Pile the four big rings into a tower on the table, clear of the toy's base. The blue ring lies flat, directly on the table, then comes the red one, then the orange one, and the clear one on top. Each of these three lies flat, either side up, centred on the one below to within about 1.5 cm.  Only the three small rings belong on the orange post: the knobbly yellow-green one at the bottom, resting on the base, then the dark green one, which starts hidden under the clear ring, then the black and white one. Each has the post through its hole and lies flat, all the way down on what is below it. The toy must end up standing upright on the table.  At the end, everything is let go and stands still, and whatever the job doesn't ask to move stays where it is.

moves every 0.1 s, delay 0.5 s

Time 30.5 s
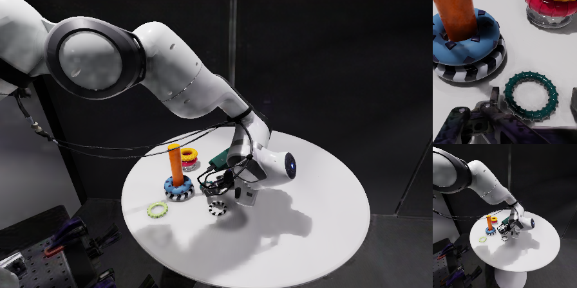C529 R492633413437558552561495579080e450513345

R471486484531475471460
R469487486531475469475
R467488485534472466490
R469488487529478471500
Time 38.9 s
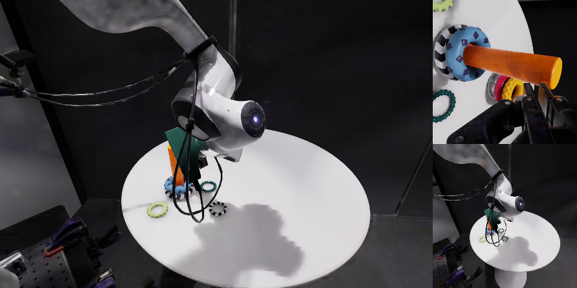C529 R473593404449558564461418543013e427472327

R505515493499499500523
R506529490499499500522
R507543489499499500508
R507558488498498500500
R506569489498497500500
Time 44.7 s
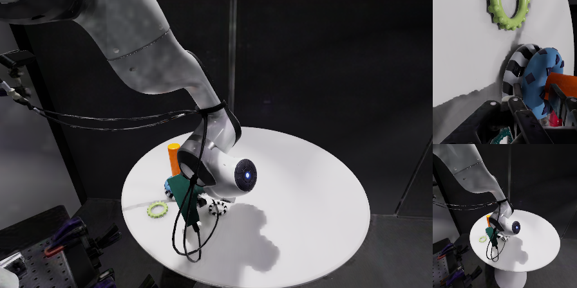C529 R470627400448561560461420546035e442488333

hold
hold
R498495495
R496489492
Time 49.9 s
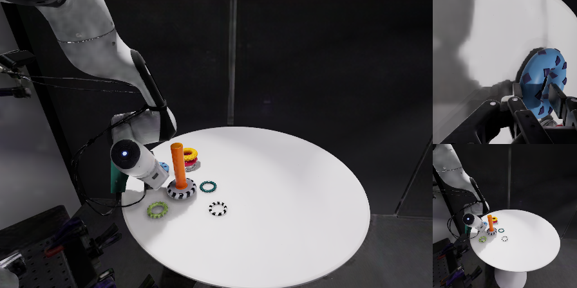C529 R438632429491570571491428569037e422481351

R497499498
R498500499
hold
hold
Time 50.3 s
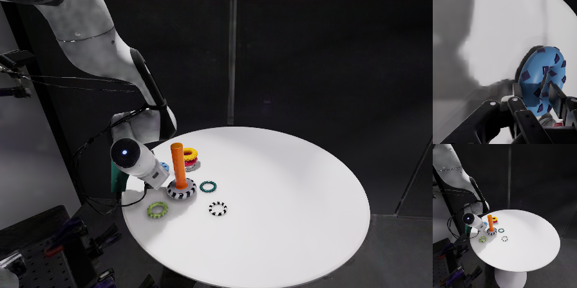C529 R438631429492570571491428569037e421480351

hold
hold
R500493493
R501487484
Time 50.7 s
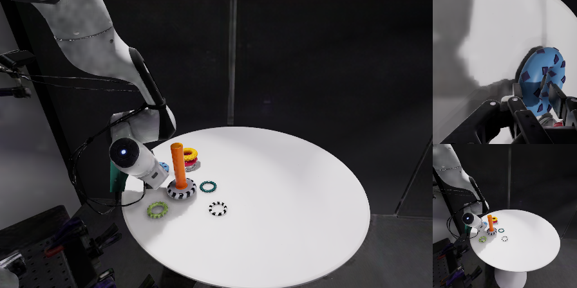C529 R438631429491570571492429569037e421479351

R505477481498499500500
R510469481496500499500
R521459499488500497500
R524456513482499496500
R521462522484499496500
R519472527486500496500
R518485527487500496500
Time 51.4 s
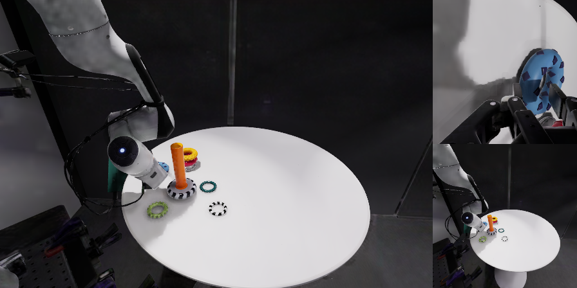C529 R438628425490571569492430571037e418476348

R517496523489500497500
R518498527489500498500
R519498528488500498500
R519499525488501497500
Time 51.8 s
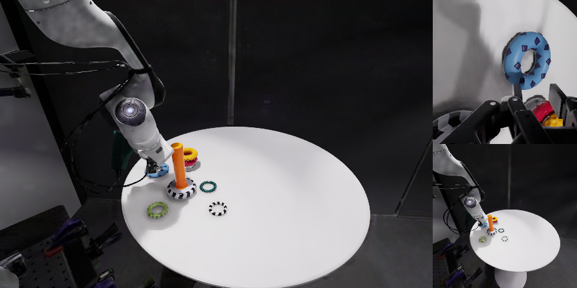C529 R444615428492583556489444582037e412471345

R520500533485500498511
R521502532484499497511
R532501545476499496511
R541510554473498495500
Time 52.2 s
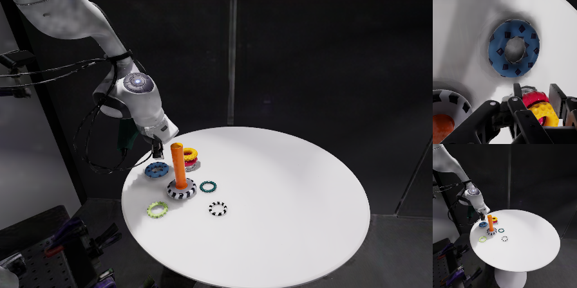C529 R449611434494590543487457589037e407470346

R549520563472498495500
R546534555478498495500
R540546542483498495500
R530544525489498496500
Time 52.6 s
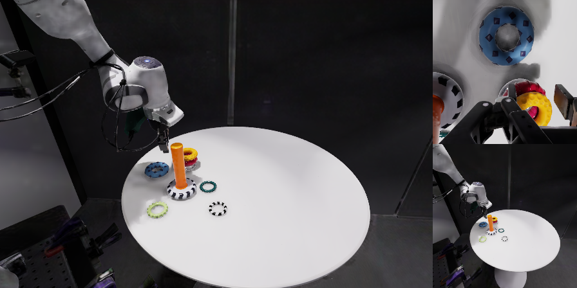C529 R451607440495596528486471595048e404472352

R521534514493498496500
R515520508495498497500
R511509504496498498500
R509506503497498498500
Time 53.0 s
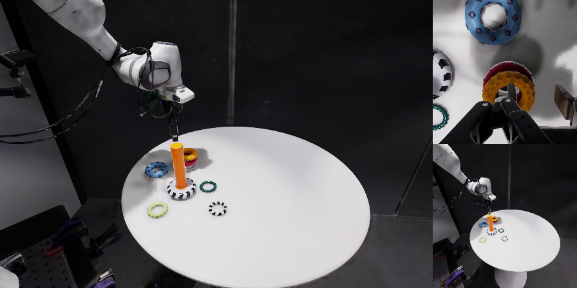C529 R460607454497600506486493599048e403481363

R508507502497498498500
R507509502497498498500
R505510502
R503508503
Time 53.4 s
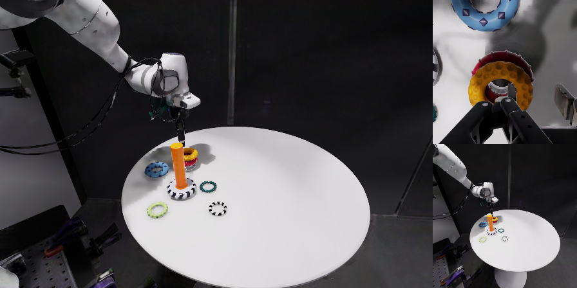C529 R463614457498600502485497599048e405489370

R502505502
hold
R500497499
R499496498
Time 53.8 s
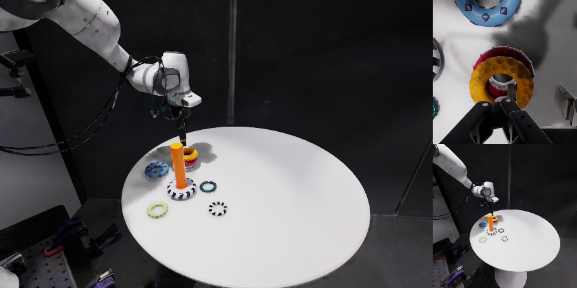C529 R464615457500600500484500599048e405491371

R499496498
R498497498
R498497498
R498497498
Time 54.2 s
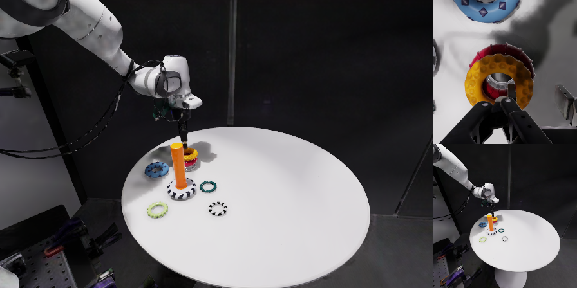C529 R465617458500600499483501599048e405493372

R498497498
R498497498
R498498498
R498499498
R498501497
R499501497
R499501497
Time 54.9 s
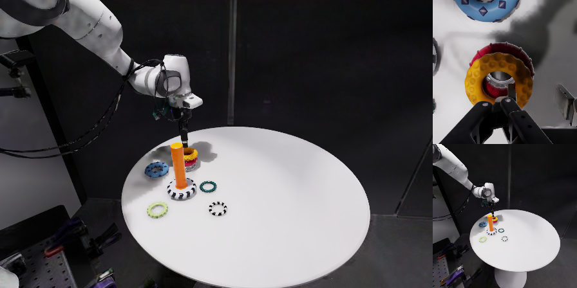C529 R465616458500600499483501599048e405493372

R499501498
hold
hold
hold
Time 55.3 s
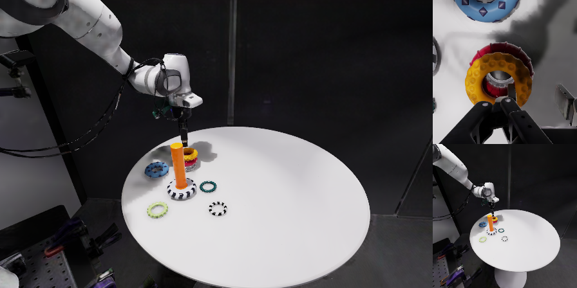C529 R465616458500600499483501599048e405492372

hold
R500500502
R500501502
hold
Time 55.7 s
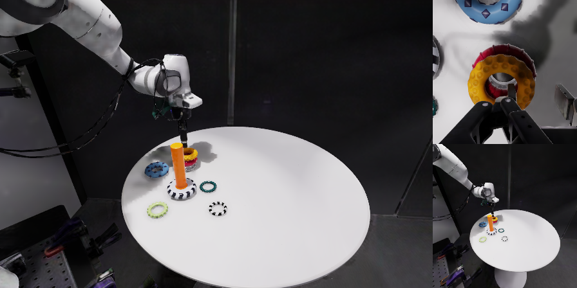C529 R465616457500600499483501599048e405492372

hold
hold
hold
R502507500
R504515500
